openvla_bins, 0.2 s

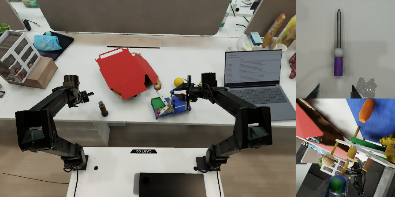R 135 -32 900, -81 -1 59, -10 99 -11, 21. L -368 13 950, -17 15 97, 92 -32 22, 35. Camera 869, 2 -53 -85

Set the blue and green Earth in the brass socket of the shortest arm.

128 130 132 129 128 128 46 128 128 128 128 128 128 96
